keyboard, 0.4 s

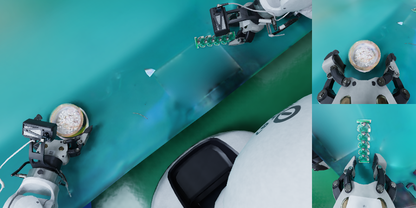R 210 839 402, -38 92 -5, -15 0 99, 50. L -232 820 150, 15 39 91, 99 0 -16, 120. Camera 856, 0 97 23, 100 0 0

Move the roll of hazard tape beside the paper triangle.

R> f2 x1 L> d1 f9 w6
